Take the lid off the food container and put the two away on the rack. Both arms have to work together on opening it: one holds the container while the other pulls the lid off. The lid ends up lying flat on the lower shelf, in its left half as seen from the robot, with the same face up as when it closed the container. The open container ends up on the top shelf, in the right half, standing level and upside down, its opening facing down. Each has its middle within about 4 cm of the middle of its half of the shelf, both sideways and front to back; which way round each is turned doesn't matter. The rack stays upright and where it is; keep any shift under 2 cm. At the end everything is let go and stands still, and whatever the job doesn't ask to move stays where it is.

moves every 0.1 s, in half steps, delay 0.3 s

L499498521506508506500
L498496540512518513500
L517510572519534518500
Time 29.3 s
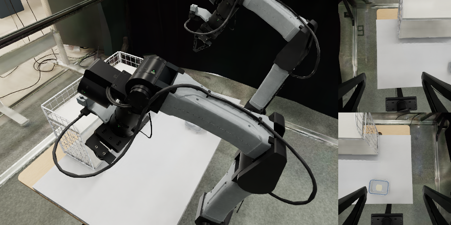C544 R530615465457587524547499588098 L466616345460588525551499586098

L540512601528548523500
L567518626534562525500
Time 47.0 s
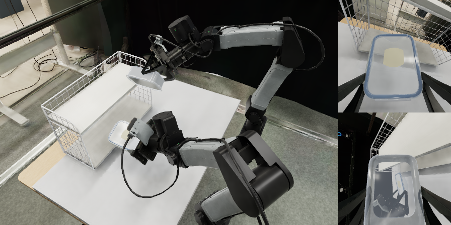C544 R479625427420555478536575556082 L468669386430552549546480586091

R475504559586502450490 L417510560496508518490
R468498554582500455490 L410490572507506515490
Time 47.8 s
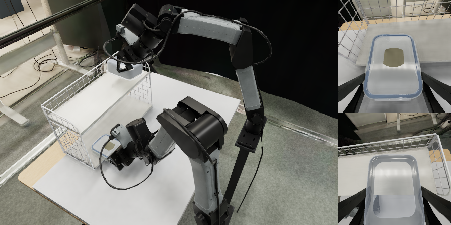C544 R459623439441576527551510585082 L448687392429559538550505586091

R484528520508498494490 L470520536497504484490
R481528519508498496490 L478520532496504482490
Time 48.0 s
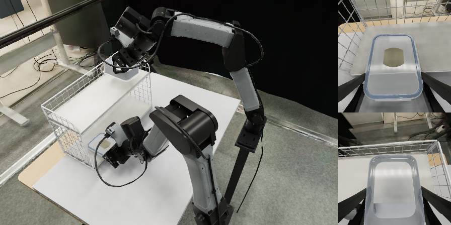C544 R457627441443577530552505586082 L443687395429558539550504586091

R478528520507500498490 L484518526497504484490
R479532522507500498490 L489516524498504487490
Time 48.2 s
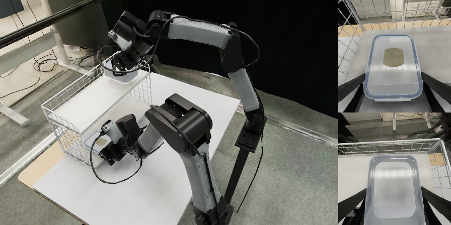C544 R456629441445578530551503586082 L440687397429559539550504586091

R484534520505500498490 L496520518500504487490
R489534517505500498490 L498520516501504490490
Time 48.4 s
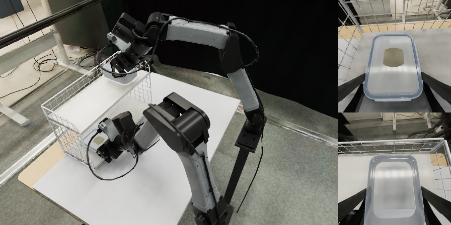C544 R455630441444577531551503586082 L438686398431561538550504586091

R493526514 L499520515503504492490
R495522513505500498490 L498518516503504492490
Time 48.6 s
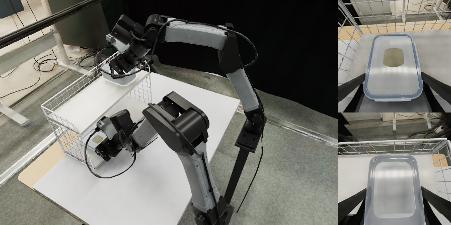C544 R454632442445577531551502586082 L437686399432562538551504586091

R498510512 L498516516503504492490
R503510510 L498516516503502492490
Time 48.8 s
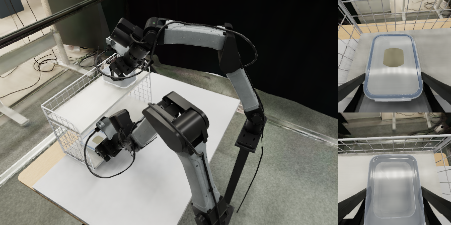C544 R454636442446578531551501586082 L437687399432563537551504586091

R503510510 L499512515504502495490
R506510506 L500506511
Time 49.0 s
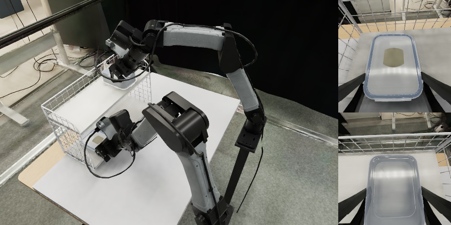C544 R453636443445577532551501586082 L437687399433564538551503586091

R509510505502500494490 L502506505
R509510505 L501506503
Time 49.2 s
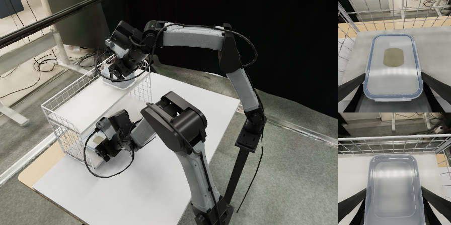C544 R452636443444577532551501586082 L437688400434564538552503585091

R507510505 L501504503
R507508505
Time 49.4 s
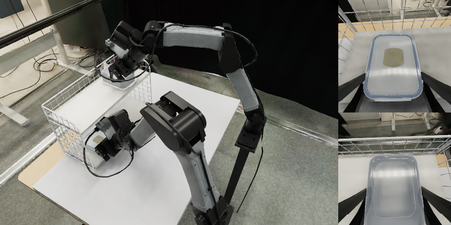C544 R452636443445577533551501586082 L437688400434564539552502585091

R508506503
R508506503
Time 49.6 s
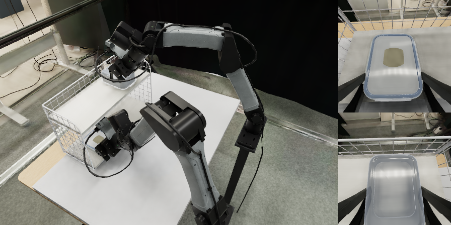C544 R452636444445577533551500586082 L437688401434564539552501585091

R508506503
R508506503
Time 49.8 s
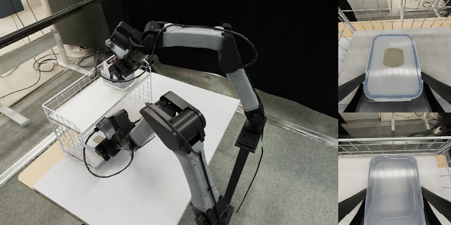C544 R452636444445577533551500586082 L437688401435565539552501585091

R506506502
R506506502
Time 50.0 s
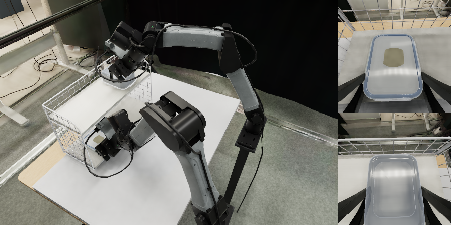C544 R453636444445577533551500586082 L437688401434564539552500585091

R506506502
R506506502
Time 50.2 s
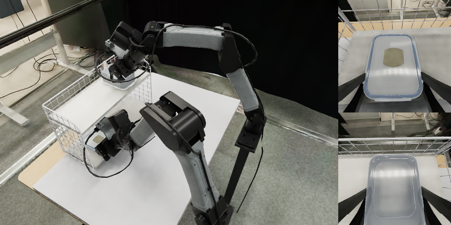C544 R453636444445577533551500586082 L437688401434564540552500585091

R506506502
R506506500
R504506499
R504506499
R504506499
R504504499
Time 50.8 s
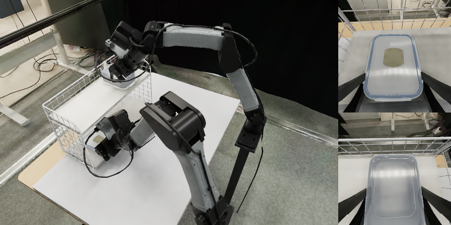C544 R453636444445577533551500586082 L437688401434564540552500585091

R504504499
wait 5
R503502499499498497517 L501502498500500500514
R500502500498498499517 L501502498498500499508
R498498499500500500512 L501502498498500499506
R483482494500498511500
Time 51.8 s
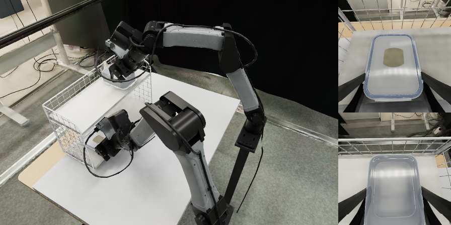C544 R453637444446577533551499586085 L437689401434564540552500585091

R478476490500498513500 L503502499
R477476492500498513500 L503502497
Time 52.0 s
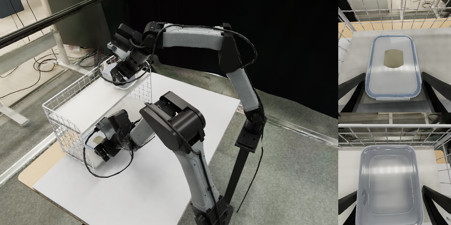C544 R456640445451581533552497585097 L437688401434564540552500585097

R477478492500498513500 L497496501501500503500
R479478494502498513500 L492490504502500505500
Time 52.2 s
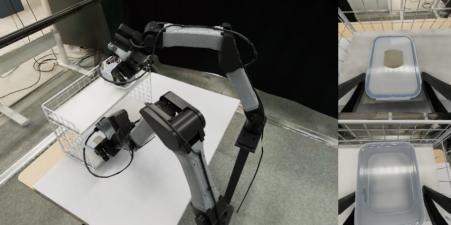C544 R456640445451581533552497585097 L437688401434564540552500585097

R483474494502498511500 L494480504507500511500
R489472494500498511500 L494470504511500517500
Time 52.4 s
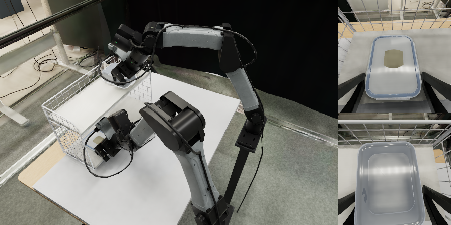C544 R456640445451580533552497585097 L437688401434564540552500585097

R502460488500498511500 L511472493512500519500
R510450484500496511500 L525470483512500521500
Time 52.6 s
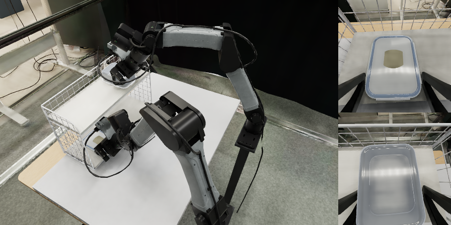C544 R455639445448579533552498585097 L437688401434564540552500585097

R526434475502494513500 L544466473508502518500
R541418468501494515500 L557462465504502512500
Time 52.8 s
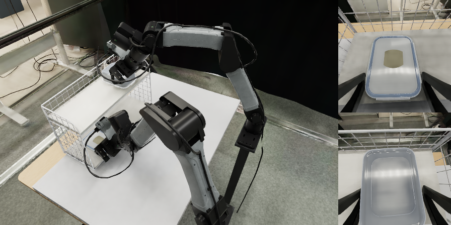C544 R454638445448578533552499585097 L437688401433561541552500585097

R557412461501492515500 L562456465503504510500
R563416461502492513500 L557450465503504510500
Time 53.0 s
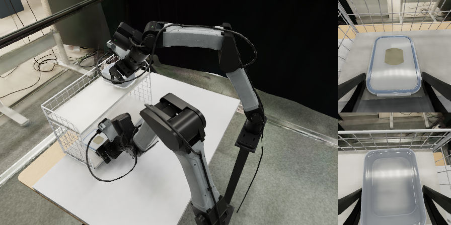C544 R455636444446578533551499586097 L441688398431558543553500585097

R556442469501494509500 L538444477507502511500
R545466476501494504500 L521436488510500514500
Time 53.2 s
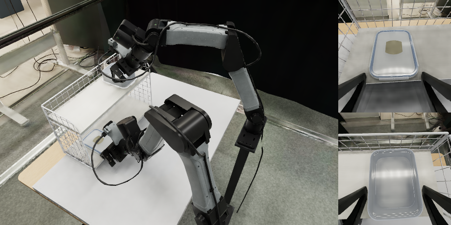C544 R457631442443576532550501587097 L446689395432559543554500584097

R531486485 L507442498510500514500
R520494490 L502452501509498512500
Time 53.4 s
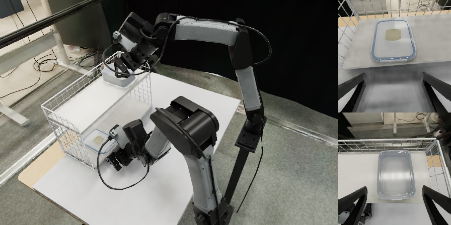C544 R461625439440573531548502587097 L451689392433560543555501584097

R516490491 L496454505509498512500
R515490493 L494452506509498512500
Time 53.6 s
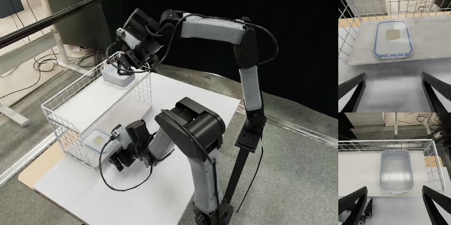C544 R463624439440573531548502588097 L452687391433560544555501583097

R515490493 L494452506510498512500
R513488492 L494452506509498512500
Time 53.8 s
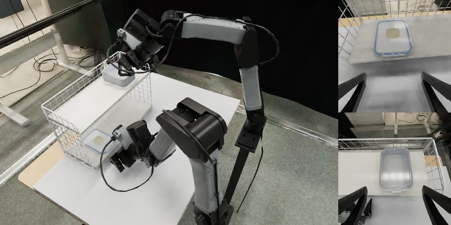C544 R463624439440574531548502588097 L453687391433560544555501583097

R508486494 L494458504509498512500
R503490497 L494472504506498508500
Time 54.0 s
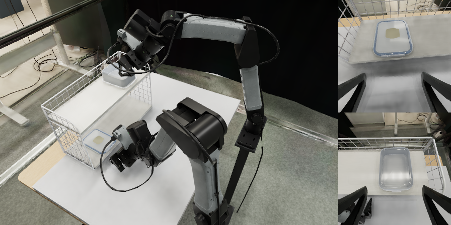C544 R464625438440574531548502588097 L453687391433559544555501583097

L496488501
R500506500 L497494501
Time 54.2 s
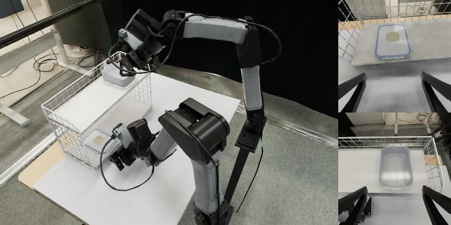C544 R465623438439573530547503588097 L452683391431556545555501584097

R500506500 L497494501
R499506502 L499494504
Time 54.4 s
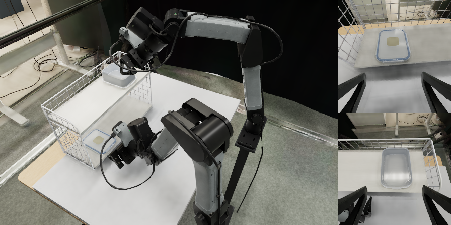C544 R465622438439573530547503588097 L452682391430556545555501584097

R500504500 L499494504
L499494504
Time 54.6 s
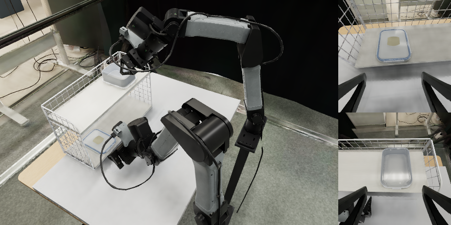C544 R465623438439573530547503588097 L452682391430556544554501584097

hold
hold
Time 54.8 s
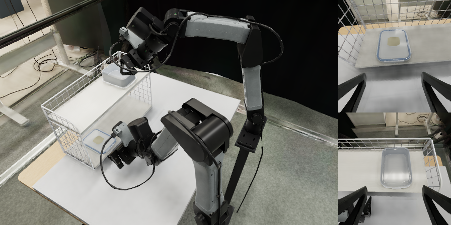C544 R465623438439573530547503588097 L452682391430555545554501584097

hold
hold
